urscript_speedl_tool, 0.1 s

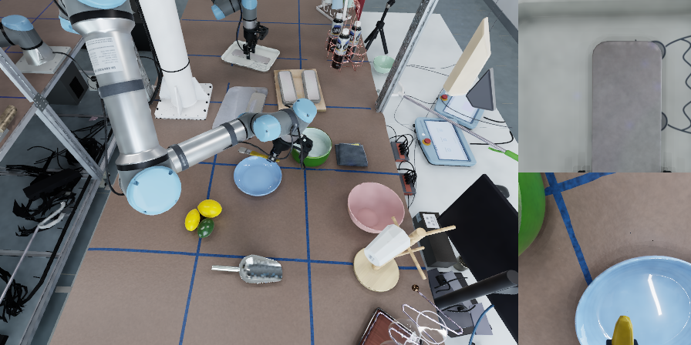R 46 897 685, -31 94 12, -37 0 -93, 17. L -50 991 1522, 0 100 0, -41 0 -91, 68. Camera 1007, 0 83 56, 100 0 0

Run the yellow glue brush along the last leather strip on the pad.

speedl(in_tool([0.047, 0.028, 0.095, 0.03, 0.00, 0.06]), a=5) # right
rq_move(239) # right
speedl(in_tool([0.000, 0.000, 0.000, 0.00, 0.00, 0.00]), a=5) # left
rq_move(57) # left
